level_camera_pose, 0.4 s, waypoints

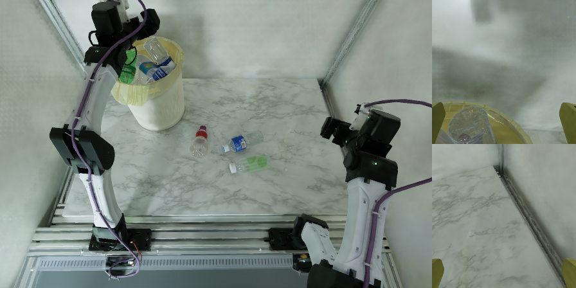R 399 556 381, 31 55 78, 93 0 -37, 93. L -241 435 720, 19 16 97, 91 -40 -11, 91. Camera 851, 1 86 51, 100 -1 0
R600639345531555578593500463093 L440609430519516597591460489091

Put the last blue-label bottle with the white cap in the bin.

L459604403539529588592484464093
